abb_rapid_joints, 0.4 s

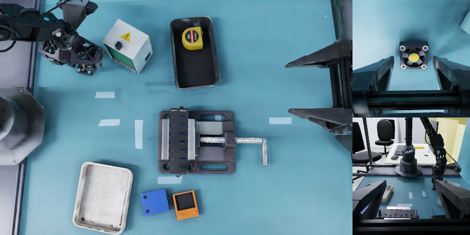R joints 0 -54 67 -1 -15 -1, 2 -181 322, 0 100 3, 100 0 3, 70. L joints 42 -1 49 -1 41 -35, 168 279 26, 0 0 -100, -22 -98 0, 55. Camera -152 4 806, 22 3 -98, 0 -100 -3
T_ROB_R: MoveAbsJ [-0.4,-54.0,67.4,-0.8,-14.8,-0.9], vmax, fine, tool0;
T_ROB_R: g_MoveTo 69.6;
T_ROB_L: MoveAbsJ [42.3,-0.7,48.9,-0.5,40.6,-35.2], vmax, fine, tool0;
T_ROB_L: g_MoveTo 55.0;

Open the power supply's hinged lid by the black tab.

T_ROB_L: MoveAbsJ [42.3,-3.9,47.8,-0.4,45.2,-35.5], vmax, fine, tool0;
T_ROB_L: g_MoveTo 56.1;
